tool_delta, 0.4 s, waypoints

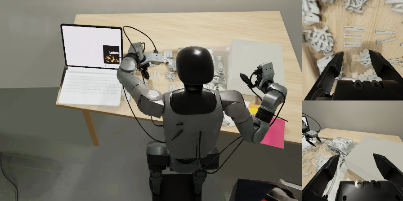R 415 1055 846, -40 28 87, 91 5 40, 82. L -21 1201 956, 24 97 3, 6 1 -100, 58. Camera 1236, 0 83 55, 100 0 0

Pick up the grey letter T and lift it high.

R500500500500500500500 L488552493524520457499
